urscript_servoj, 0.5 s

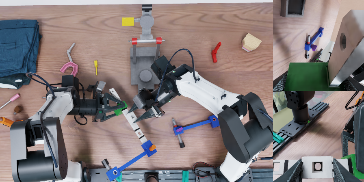R joints 33 109 69 -49 -71 -89, 199 65 141, -50 80 -34, 85 53 1, 34. L joints 4 94 43 -46 69 -4, 235 114 107, 5 -93 -36, 22 -34 92, 54. Camera 22 55 891, 33 0 -94, -1 -100 0
servoj([0.5705, 1.9005, 1.2128, -0.8576, -1.2311, -1.5497]) # right
rq_move(160) # right
servoj([0.0698, 1.6436, 0.7435, -0.7981, 1.2099, -0.0696]) # left
rq_move(104) # left

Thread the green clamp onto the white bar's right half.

servoj([0.5687, 1.9077, 1.2045, -0.8377, -1.2407, -1.5556]) # right
rq_move(255) # right
servoj([0.0699, 1.6433, 0.7413, -0.7961, 1.2113, -0.0733]) # left
rq_move(72) # left
